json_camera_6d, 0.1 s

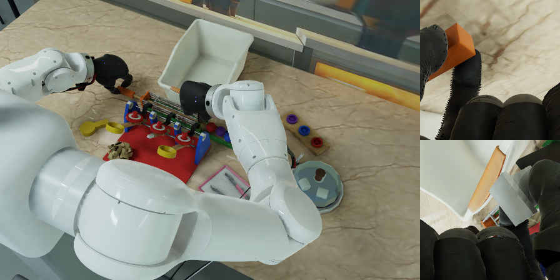R -25 -92 1123, 10 23 97, 83 52 -21, 13, tips -21 -130 192, -16 -157 186, -18 -125 116, -7 -127 104, 11 -118 94. L -273 -154 1268, 27 68 68, 46 -71 53, 15, tips -6 143 202, -6 159 188, -20 130 109, -8 128 98, 9 125 91. Camera 964, 0 -59 -81
{"right": {"position": [-0.025, -0.092, 1.123], "rotation": [0.552, -0.823, 0.135, 0.828, 0.521, -0.209], "gripper": 0.013, "thumb": [-0.021, -0.130, 0.192], "index": [-0.016, -0.157, 0.186], "middle": [-0.018, -0.125, 0.116], "ring": [-0.007, -0.127, 0.104], "little": [0.011, -0.118, 0.094]}, "left": {"position": [-0.273, -0.154, 1.268], "rotation": [-0.845, -0.172, 0.506, 0.461, -0.715, 0.526], "gripper": 0.015, "thumb": [-0.006, 0.143, 0.202], "index": [-0.006, 0.159, 0.188], "middle": [-0.020, 0.130, 0.109], "ring": [-0.008, 0.128, 0.098], "little": [0.009, 0.125, 0.091]}}

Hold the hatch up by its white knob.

{"right": {"position": [-0.025, -0.092, 1.123], "rotation": [0.552, -0.823, 0.137, 0.828, 0.520, -0.210], "gripper": 0.000, "thumb": [-0.022, -0.131, 0.192], "index": [-0.016, -0.157, 0.186], "middle": [-0.018, -0.125, 0.116], "ring": [-0.007, -0.127, 0.104], "little": [0.011, -0.118, 0.094]}, "left": {"position": [-0.274, -0.156, 1.268], "rotation": [-0.845, -0.172, 0.507, 0.461, -0.716, 0.525], "gripper": 0.000, "thumb": [-0.007, 0.143, 0.202], "index": [-0.006, 0.160, 0.188], "middle": [-0.020, 0.130, 0.109], "ring": [-0.008, 0.128, 0.098], "little": [0.009, 0.125, 0.091]}}
